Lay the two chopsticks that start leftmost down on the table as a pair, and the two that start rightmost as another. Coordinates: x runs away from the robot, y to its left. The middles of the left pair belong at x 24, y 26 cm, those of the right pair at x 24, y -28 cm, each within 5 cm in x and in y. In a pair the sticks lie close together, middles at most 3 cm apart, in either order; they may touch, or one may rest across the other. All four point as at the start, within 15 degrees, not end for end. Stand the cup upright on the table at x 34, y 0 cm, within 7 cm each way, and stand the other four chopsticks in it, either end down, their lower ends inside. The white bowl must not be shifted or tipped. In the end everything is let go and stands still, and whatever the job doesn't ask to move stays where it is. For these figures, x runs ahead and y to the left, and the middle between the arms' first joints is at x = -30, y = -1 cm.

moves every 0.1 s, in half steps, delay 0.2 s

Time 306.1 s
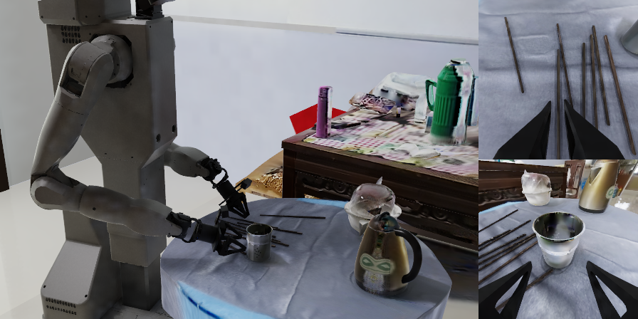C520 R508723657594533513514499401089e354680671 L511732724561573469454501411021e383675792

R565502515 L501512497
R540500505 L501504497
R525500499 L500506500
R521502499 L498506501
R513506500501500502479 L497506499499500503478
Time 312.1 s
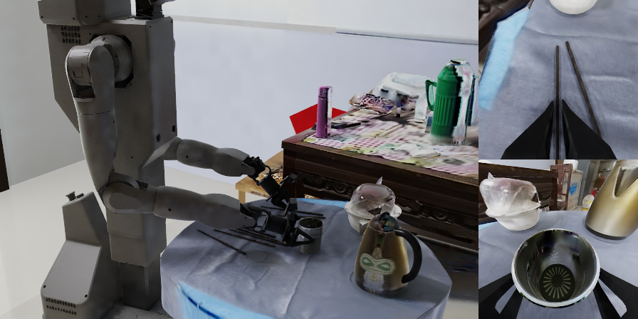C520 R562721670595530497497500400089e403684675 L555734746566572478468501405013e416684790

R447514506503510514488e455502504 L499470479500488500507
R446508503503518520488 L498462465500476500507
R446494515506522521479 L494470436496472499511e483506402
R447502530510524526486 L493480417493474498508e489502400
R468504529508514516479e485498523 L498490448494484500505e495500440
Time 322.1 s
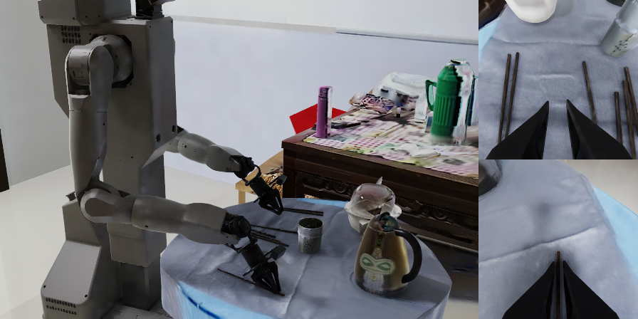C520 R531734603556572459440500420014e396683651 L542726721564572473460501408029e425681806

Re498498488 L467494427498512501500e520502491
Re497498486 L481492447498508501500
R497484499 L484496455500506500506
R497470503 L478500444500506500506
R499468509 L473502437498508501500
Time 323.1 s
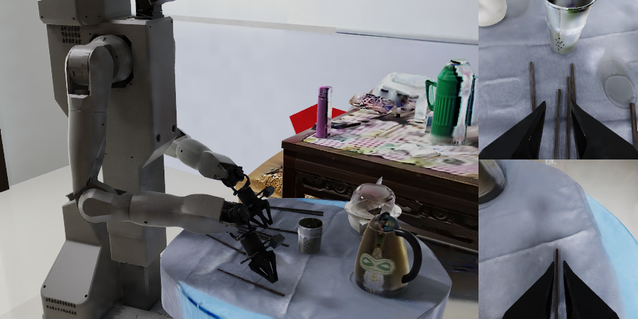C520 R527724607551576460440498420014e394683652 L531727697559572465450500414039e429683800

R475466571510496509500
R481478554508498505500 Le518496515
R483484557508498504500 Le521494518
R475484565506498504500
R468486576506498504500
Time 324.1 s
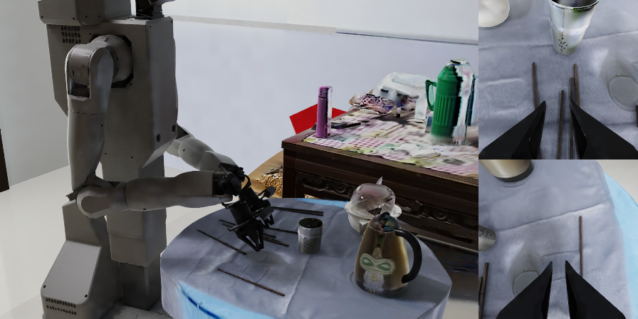C520 R518715635548581466443500418023e386685669 L531727697560572466450500413039e432682802

R473518548498498494500e458496530
R471518555495498491500e453496540
R468518565494498489500
R475520565501496496500 Le517496511
R476520558501496497505e467494538 Le520494514
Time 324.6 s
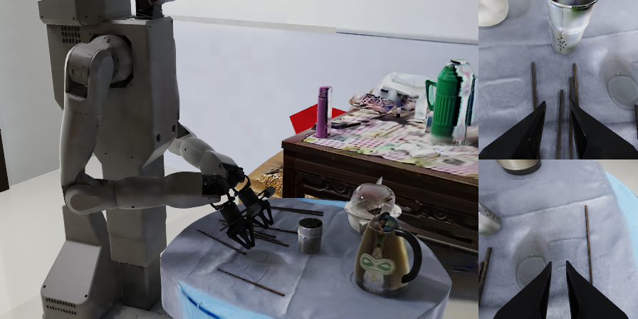C520 R511720647554575462444498417023e375685674 L531727697560572465450500414039e434681803

R481514541498500494505e471492543 L504498501
R483512542498502494500
R483514542501500496500
R483512536
R490506519e486496509 Le513496508
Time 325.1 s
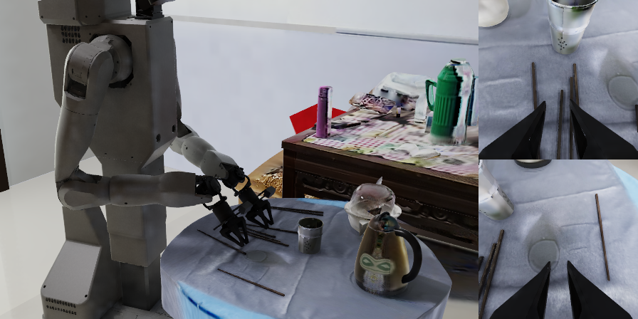C520 R507724658557573462446499416027e368683681 L531727697560572465449501414039e436681805

R495504515499498498500e490496514 Le514496510
R498500511e493498498 Le511496507
R496502512
R498502505e497500486 Le503498503
R496504508
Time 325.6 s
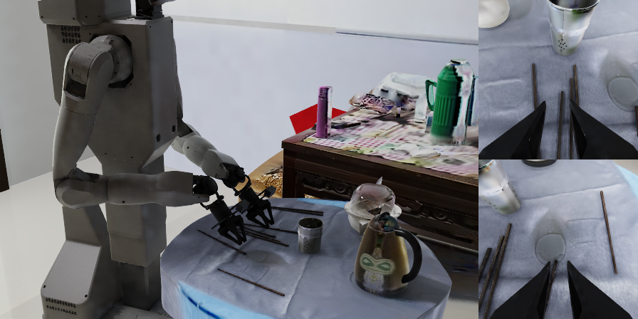C520 R506725661559572462446500416027e366683683 L531727697560572465450500414039e438680805

R496504506e496500489 Le506498504
R495508508e494498506
R497506510e495500493 Le505498502
R496506512
R497504510e496500489 Le503498503
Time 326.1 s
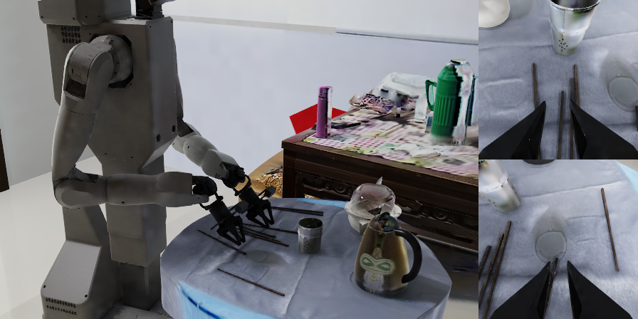C520 R505726662558572462446499416027e365683682 L531727697560572465450500413039e438680806

R495508508e494500494
R495510508
R495508508
R496504508
R498500505
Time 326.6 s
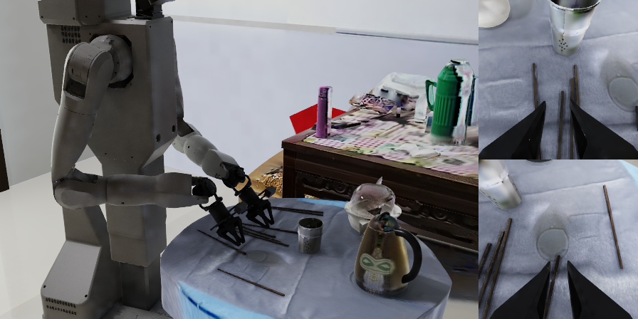C520 R505727664559572463446500416027e365683681 L531727697560572465450500413039e439680806

R499500504
hold
hold
hold
R499512504 L529506502500496500495
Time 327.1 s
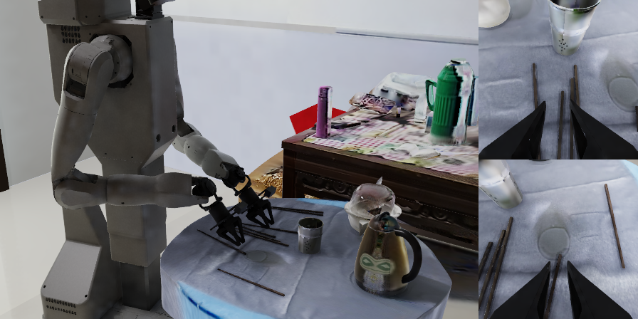C520 R504727664559572463446500416027e365683681 L531727697560572465450500413039e440680805

R500524506 L558510507500490500495
R499522504 L550506503500492500500
R499518503 L555500499500490500492
R501516502 L561506499498488501492
R503518501 L565512498498488501500
R501518502 L570510500500488500494
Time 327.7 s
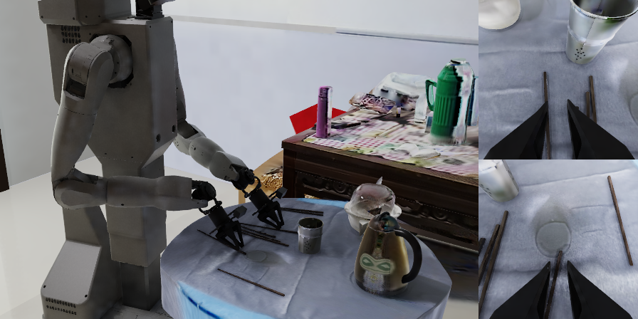C520 R504732665558572462446500416027e365683681 L544730699562573471457501410027e444681801

R502512499 L575508502500488500494
R502506499 L550502497497492499500
R502506499 L521506492
R500508500 L502518489
R500506500499498498473 L492524490
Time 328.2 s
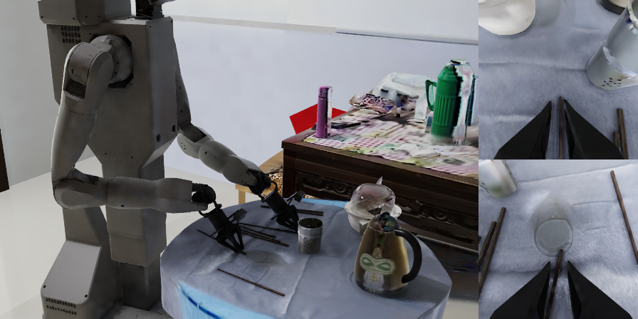C520 R504734665558572462446500416027e365683681 L559731700566571476465501406021e450681793

R500506500500498500473 L494518494
R497506497499500503487 L497506497500500500479
R497506499 L497502497500500500479
R498506501 L497502497501500502493
R498504501 L497504497501500502495
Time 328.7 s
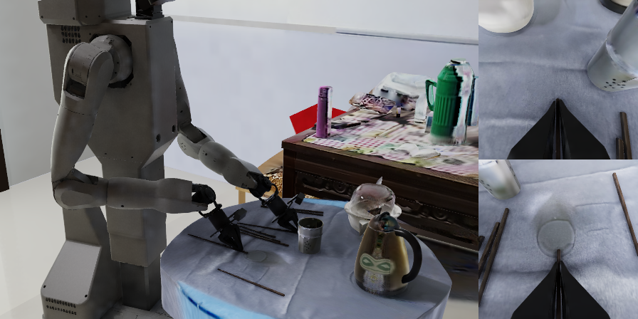C520 R504734666560571463447501415005e365683680 L558734699565572476465501406005e451681792

L497502497498500501495
L497502499500500500495
hold
hold
L487500505
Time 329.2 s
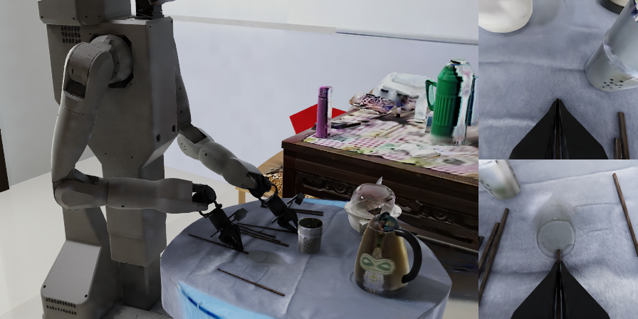C520 R505734666560571463447500415005e365683680 L558734698565572476465501406005e449681793

L476500509
R499484498 L454504519
R498466494 L439504526
R497452492 L446506528
R500444489 L457508522
R504460492 L479502514500500500514
R504478494 L492502507500500500510
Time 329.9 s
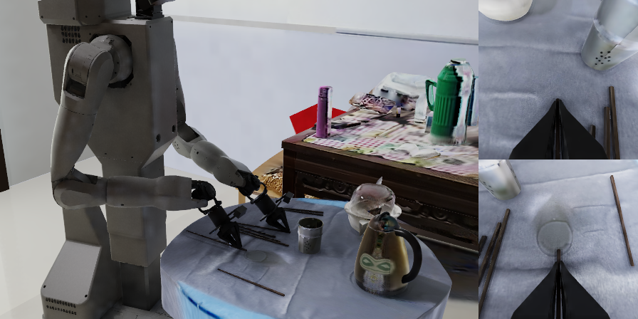C520 R503729665558573464448499415005e364683680 L546734702565572476465500406005e443682798

R503488497 L499500504500500500507
R501490497
R501494497
R502496499
R502496499 L501484502
R502496499 L501468502
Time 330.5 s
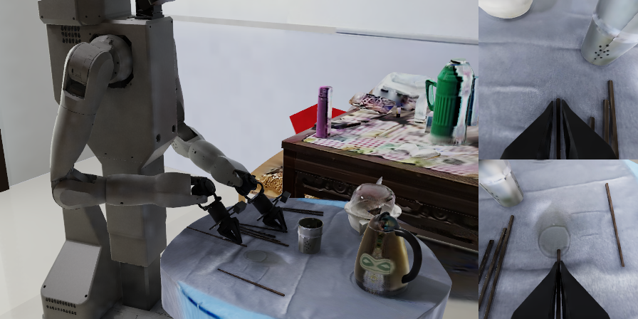C520 R504727665559572464447500415005e364682680 L545734702565572476465500407014e441682799

L497476469500506500500e499504479
L495494440500512500500e510506462
L494502449501510502500
L495496440498512501505
L501494432497512499505
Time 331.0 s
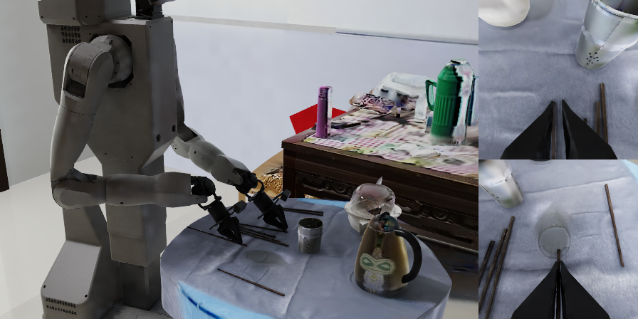C520 R504727665559572463447500415005e364682680 L544733696563573473460501408014e442682796

L505494432499512498500
L503494427500514500500
L497498420498516501500
L502494446497508499500
L506502476
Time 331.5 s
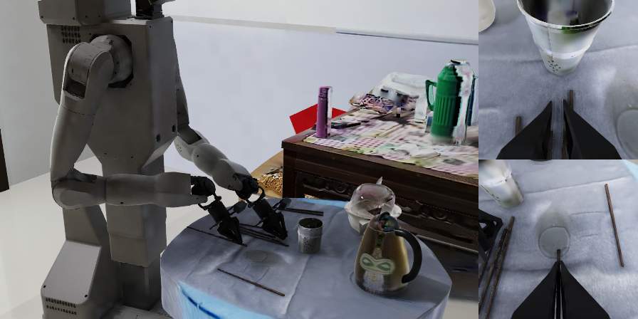C520 R504727665559572463447500415005e364682680 L543732680559572465449500414018e447682789

L501518491
L501520496
L499514498
L499504496500502500481
L496502495501502502481
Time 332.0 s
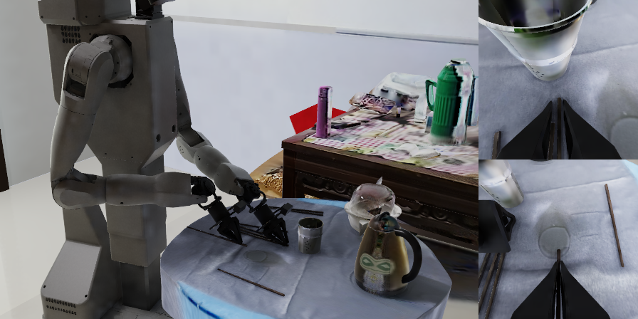C520 R504727665559572463447500415005e364682680 L544734677560572465449501414018e450682785

L494504496501502502494
L496502495500500500495
L497502497500500500495
L497502497501500502495
L487502505
L476502511
L463498522
L449502536
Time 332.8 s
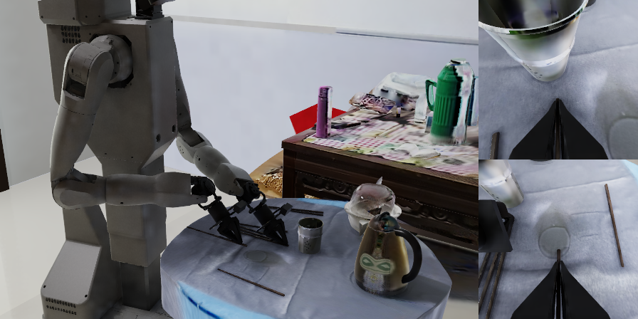C520 R504727665559572463447500415005e364682680 L543734677560572464449501414005e448683786

L454506536
L464506530
L484500514500500500514
L495500508500500500510
L501498504499500498507
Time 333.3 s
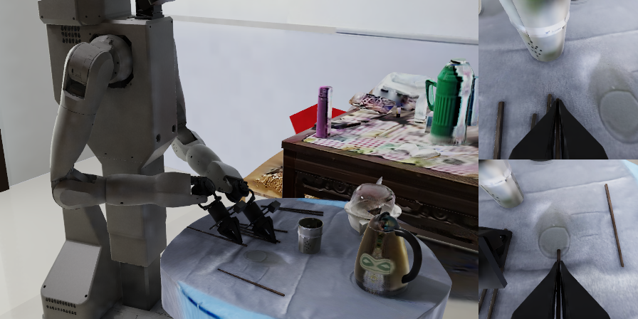C520 R504727665559572463447500415005e364682680 L534734682559572464448500414007e442683792

L504498505
L504498505
L501498504
L501482504
L501468502
L501464525495500504528
L501470549489498506528
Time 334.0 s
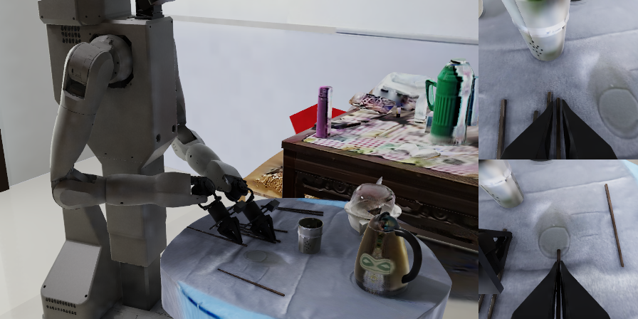C520 R504727665559572463447500415005e364682680 L533732682560572464448501415014e442683794

L503488550495498504516
L497498544497498503540
L495492534493498505540
L492486531493500505525e500488540
L498490530497500503506e505488538
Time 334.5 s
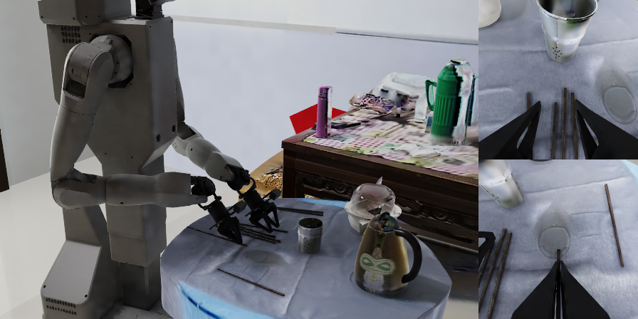C520 R504727665559572463447500415005e364682680 L533727691557572460449493414075e441681802

L504490528498500501500
L504492522496498499500
L499492515
L497498510
L497504510499500503509
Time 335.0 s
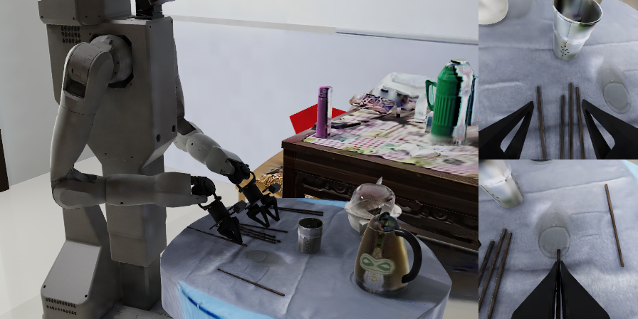C520 R504727665559572463447500415005e364682680 L534725698556572459450490414080e440679809

L500506511497500503509
L498508513496500501506
L502504512
L500502506
hold
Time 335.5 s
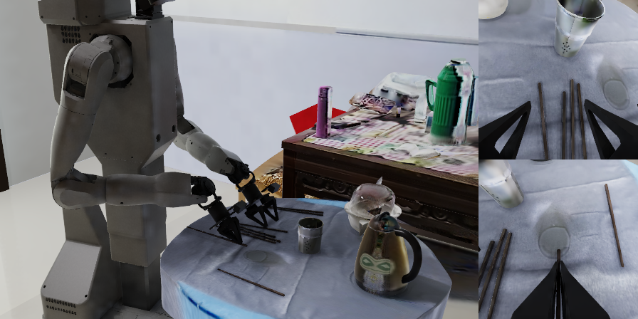C520 R504727665559572463447500415005e364682680 L533726700555572457450487415089e439679811

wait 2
R507500478 L497510497
R516502456500502500496 L494522494500498500500
R520504433e525506504 L495524491
R528500426497504499496e531506504 L494524489
R525504429498506501496 L494522489
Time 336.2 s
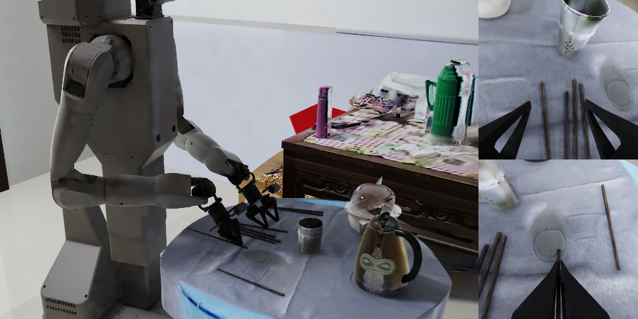C520 R506727657559572463447500415005e366683679 L533728700556571458451487414089e439679811

R524504466 L497514492
R524502460 L498508490
R523504441500502500496e529506487 L495504485
R525506427e536506483 L492504479
R521500441498504501496 L492504484
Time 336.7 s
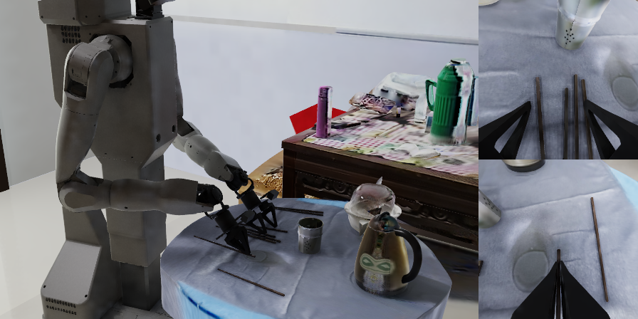C520 R511728644558572462445501417005e372684676 L531732698555572458451487414089e438679809

R525500452500502500496 L495504487505500496500
R526504450 L495506487509500495500
R525508434501502502496 L491508482511500494500
R518500438 L495504485508500497500
R521498441500504500496 L496504489506500498500
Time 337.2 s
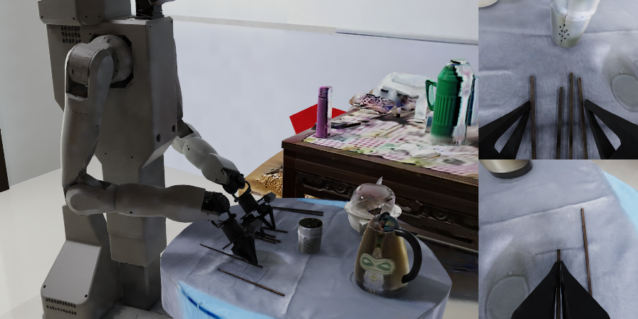C520 R516728629557572460442500418005e380685671 L530734696559571462451494413089e437680806

R525504440 L500504494508502497500
R528508437500502500496e532498448 L499506496509502495500
R521502448e523496451 L499506496508500497500
R520498437498502501496 L499504496504500499460
R523504434500504500496 L499502496503500501460
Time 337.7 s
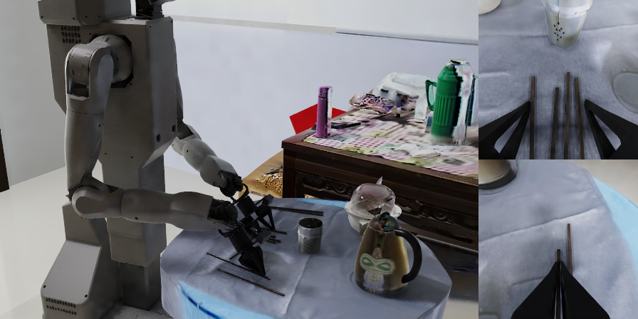C520 R522729615556572459440501420005e387685663 L530734695561571466451500413089e438681804

R527508428 L499502496501502502460
R523500445 L498502494499502503460
R515510465 L496502495499502503461
R512526481500502500496 L497502497500500500477
R505532490 L497502497500500500478
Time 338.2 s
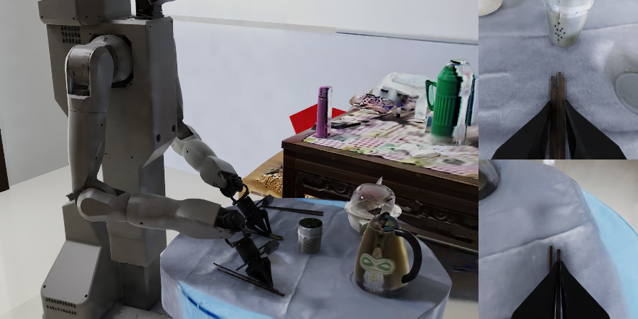C520 R527729600555571456438500422005e393684655 L530734695561572466451501413022e438681803

R502526499e502496482 L497502499500500500479
R501514502501498502514e498496484 L497502499500502500479
R499506496499498503510
R497502492498500501507
R499502496
